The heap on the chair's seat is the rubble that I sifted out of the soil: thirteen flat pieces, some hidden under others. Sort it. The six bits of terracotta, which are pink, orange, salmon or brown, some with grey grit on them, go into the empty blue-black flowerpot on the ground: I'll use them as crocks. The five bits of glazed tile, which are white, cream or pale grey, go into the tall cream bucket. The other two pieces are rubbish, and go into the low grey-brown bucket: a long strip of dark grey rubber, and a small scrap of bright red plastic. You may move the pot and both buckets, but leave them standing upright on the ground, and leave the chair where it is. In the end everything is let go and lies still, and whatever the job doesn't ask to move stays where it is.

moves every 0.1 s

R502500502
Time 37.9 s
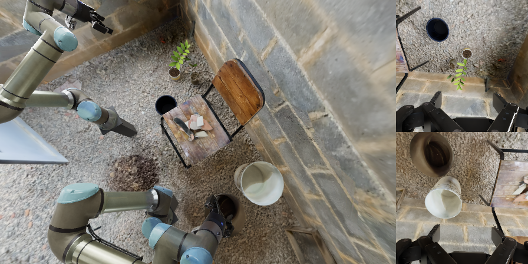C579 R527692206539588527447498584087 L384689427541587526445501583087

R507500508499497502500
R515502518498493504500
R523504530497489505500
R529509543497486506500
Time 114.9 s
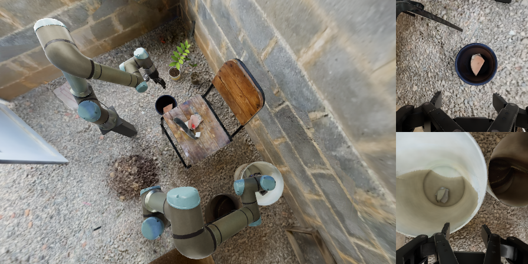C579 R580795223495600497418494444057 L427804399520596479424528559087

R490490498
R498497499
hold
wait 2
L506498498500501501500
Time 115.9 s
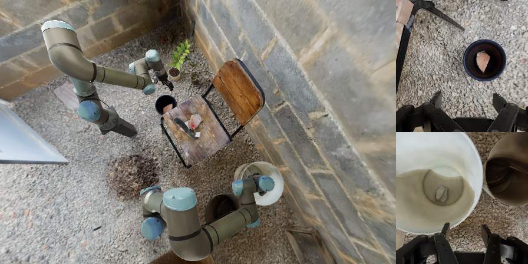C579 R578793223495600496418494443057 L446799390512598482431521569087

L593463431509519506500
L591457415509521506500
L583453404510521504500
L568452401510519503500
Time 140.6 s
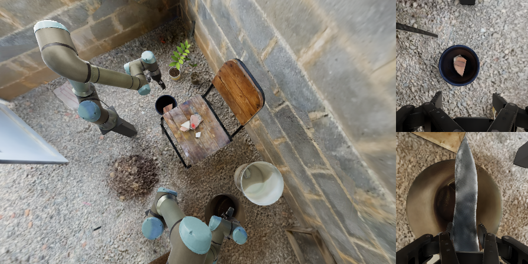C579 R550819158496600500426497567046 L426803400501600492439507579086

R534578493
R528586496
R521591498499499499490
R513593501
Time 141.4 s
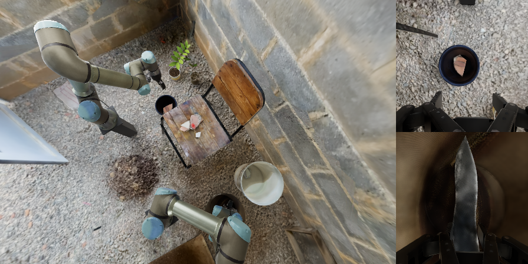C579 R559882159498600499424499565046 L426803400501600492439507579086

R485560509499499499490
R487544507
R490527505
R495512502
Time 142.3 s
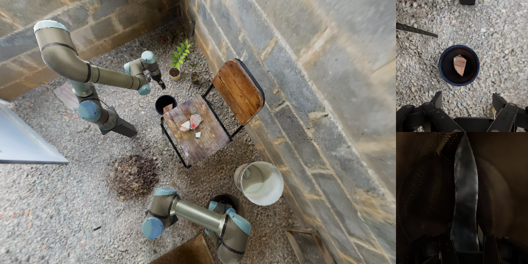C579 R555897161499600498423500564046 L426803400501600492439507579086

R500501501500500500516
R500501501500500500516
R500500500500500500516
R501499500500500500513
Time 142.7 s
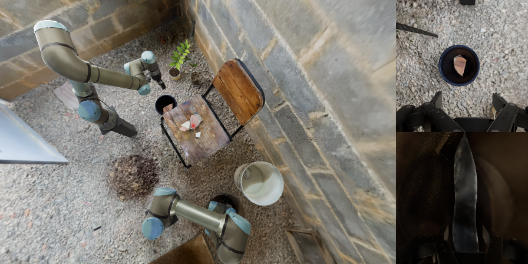C579 R555897161499600498423500564062 L426803400501600492439507579086

hold
hold
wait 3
R502495501
R507483503500499501500
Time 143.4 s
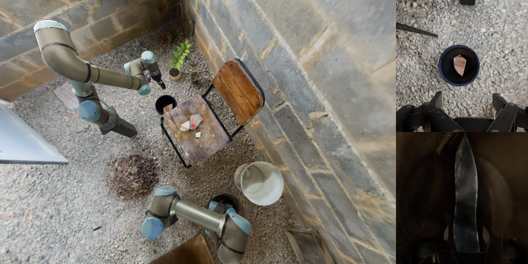C579 R555896161499600498423500564062 L426803400501600492439507579086

R512464508500497501500
R516445513500495501500
R516428519500494501500
R514416524499493501500
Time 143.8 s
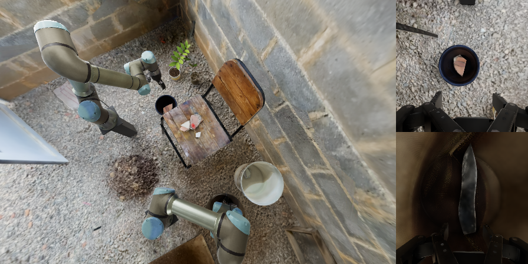C579 R561875167497600498420499559062 L426803400501600492439507579086

R507407530499492501500
R498403534499491501500
R488402536499491502500
R479406537499491502500
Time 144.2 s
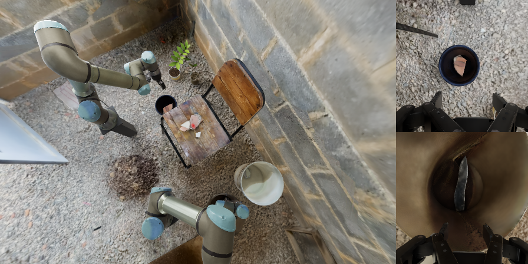C579 R560840179496600496414498550062 L426803400501600492439507579086

R471413535499492501500
R465424532499492501500
R463435527499493501500
R465449522499494501500
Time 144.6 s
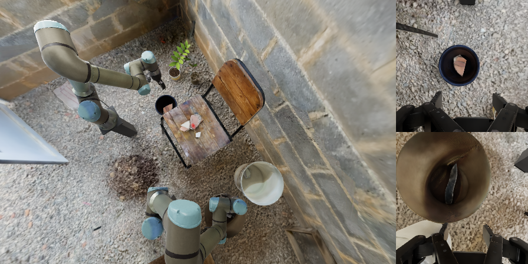C579 R548812190495600495409497542062 L426803400501600492439507579086

R471463516500496501500
R481479510
R491492504
R497499501
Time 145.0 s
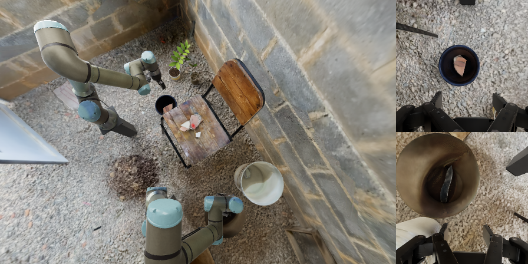C579 R541805194494600495408497539062 L426803400501600492439507579086

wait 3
R500500503
R504498510500501499500
R508495521500502499500
R513493533500503499500
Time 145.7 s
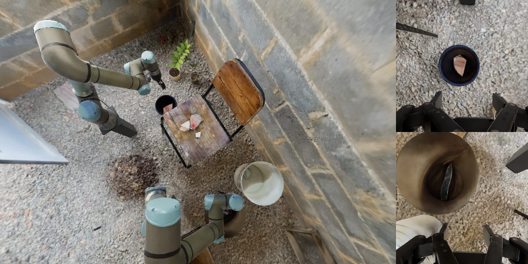C579 R543803198495600495409498541062 L426803400501600492439507579086

R514490545500505499500
R515488556500506498500
R512485567500507498500
R509483577500508498500
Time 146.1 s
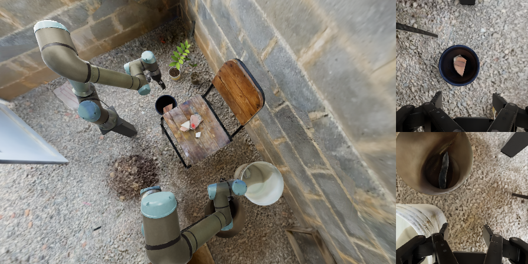C579 R548798220497600495412500548062 L426803400501600492439507579086

R503480585500508498500
R496478592501509498500
R487477596501509498500
R478476599501510498500
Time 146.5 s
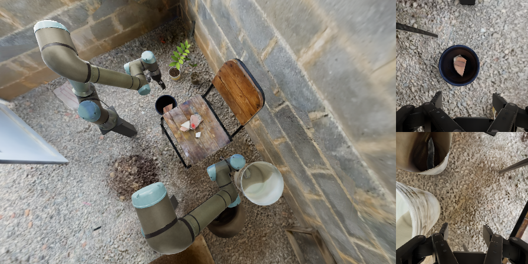C579 R546790254499600496418501558062 L426803400501600492439507579086

R470475598501509499500
R462474596502509499500
R455475591502508499500
R449476584501508499500
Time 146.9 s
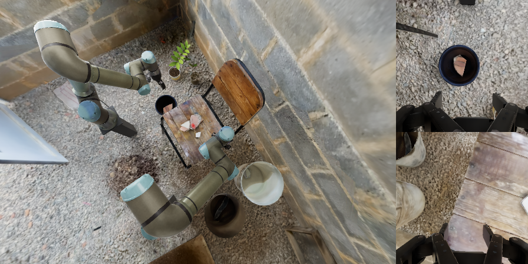C579 R531780288500600498425501566062 L426803400501600492439507579086

R447477576501508500500
R447479566501507500500
R451482555501506500500
R458485543501504500500
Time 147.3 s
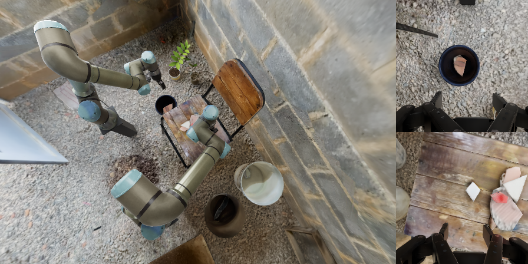C579 R513772312501600500431501573062 L426803400501600492439507579086

R468489531501504500500
R479494519
R491498509
R498501502
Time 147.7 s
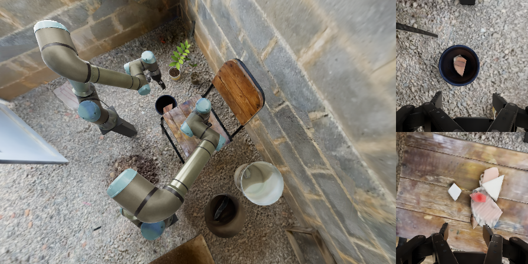C579 R506770318501600500433500574062 L426803400501600492439507579086

hold
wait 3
R485512500496500498500
R457532497490500492500
R446539494488500489500
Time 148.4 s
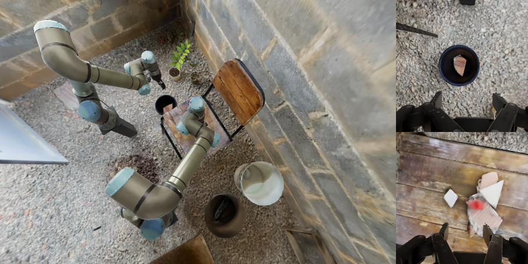C579 R497776318506600493433509574062 L426803400501600492439507579086

R464525495493500492500
R490507498
hold
hold
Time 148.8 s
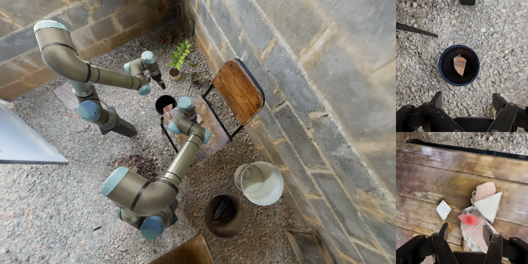C579 R491781317511599489434515574062 L426803400501600492439507579086

hold
R499504499500500503500
R498509499501500505500
R497513498501500506500
R497514498502500506500
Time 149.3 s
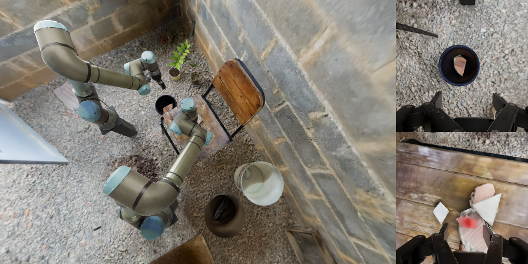C579 R490783316505599491433510574062 L426803400501600492439507579086

R497513498502500506500
R498513498502500506500
R498513498501500504500
R499514498
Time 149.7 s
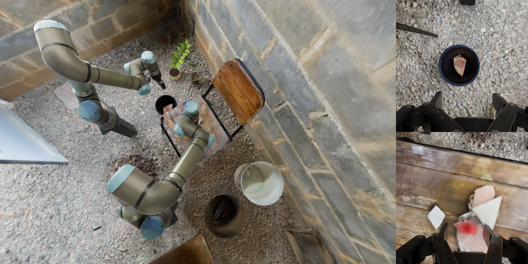C579 R490788316499600493433504574062 L426803400501600492439507579086

R500513499
R500511499
R500507500
R500505499
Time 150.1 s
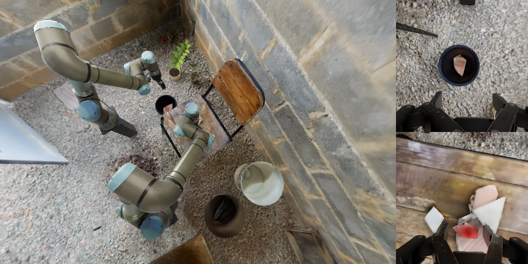C579 R490791315499600493433504574062 L426803400501600492439507579086

R500503500500500500460
R500501500500500500460
R500501500500500500460
R500501500500500500460
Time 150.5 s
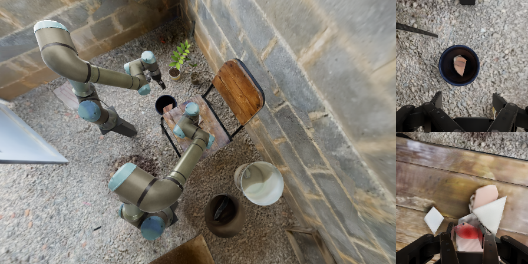C579 R490792315499600493433504574044 L426803400501600492439507579086

R500501500500500500460
R499501500500500500460
R499500500500500500460
hold
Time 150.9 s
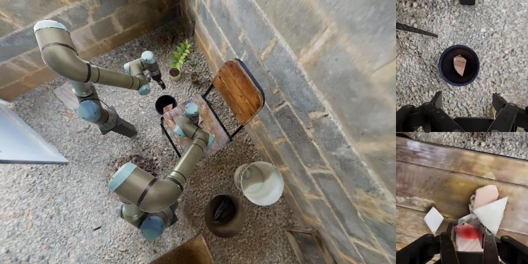C579 R490792315499600493433504574044 L426803400501600492439507579086

hold
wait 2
R500494500
R500489500
R501484500
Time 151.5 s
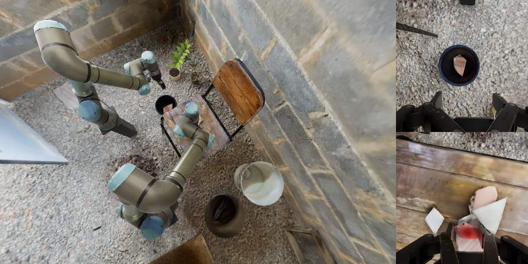C579 R489790315498600492433504574044 L426803400501600492439507579086

R501482501
R501482501
R501482502
R501482501
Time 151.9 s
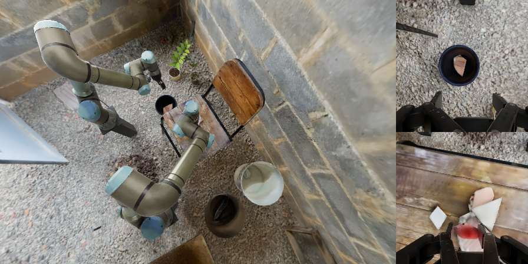C579 R489784315498600492433504574044 L426803400501600492439507579086

R501482501
R501488501
R501494501
R501498501
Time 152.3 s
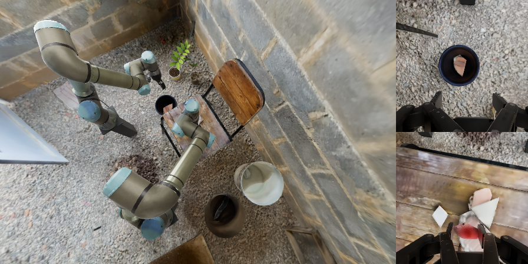C579 R489781315498600493433504574044 L426803400501600492439507579086

R501498501
R501498501
R501498501
R501498501
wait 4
R506501495500501500490
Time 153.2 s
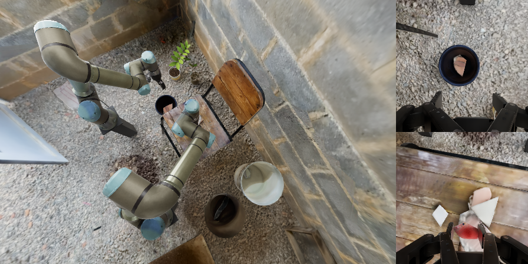C579 R490781315499600493433504574044 L426803400501600492439507579086

R521502483500505500490
R543506464500511500490
R563508443501516499490
R575511422501521499490
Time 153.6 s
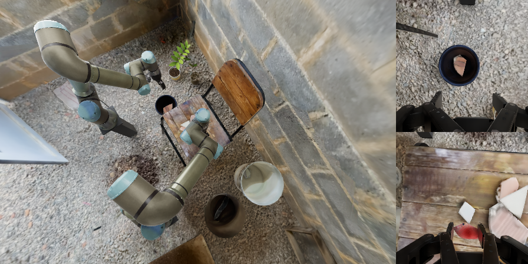C579 R507783300498600494445504583044 L426803400501600492439507579086

R578512404502524499490
R574515389502527499490
R563515379502528498490
R549516373501529498490
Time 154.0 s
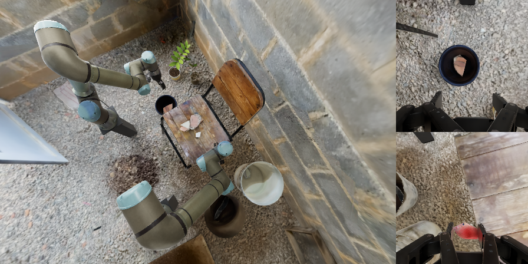C579 R533788259498600497476503597044 L426803400501600492439507579086

R533515374501529498490
R518515380501528498490
R505514392501526498490
R495513408501523498490
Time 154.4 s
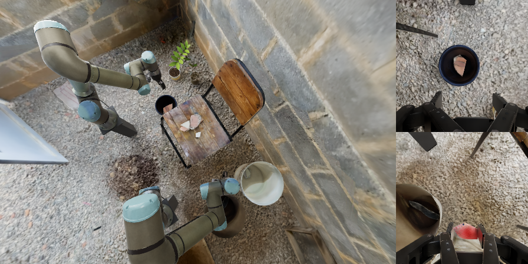C579 R539793217500600498511502599044 L426803400501600492439507579086

R489511426501519499490
R488508446500514499490
R491505468500509499490
R496502487500504499490
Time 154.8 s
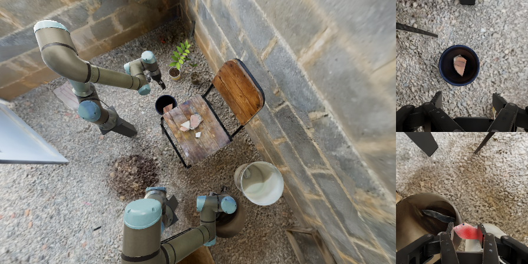C579 R536795198501600499528501596044 L426803400501600492439507579086

R499501497
hold
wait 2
R502503498
R508510495500502500490
